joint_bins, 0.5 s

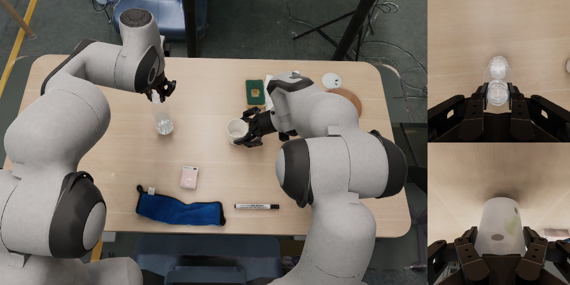R joints 5 30 -4 -121 68 122 -10, 532 -86 56, -4 77 -64, -100 -5 0, 63. L joints 18 5 -26 -121 3 125 -51, 549 174 239, 0 0 -100, -6 -100 0, 25. Camera 13 -21 1142, 40 1 -92, 6 -100 1

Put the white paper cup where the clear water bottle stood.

138 120 136 128 132 136 142 191 127 114 130 152 121 91 133 0
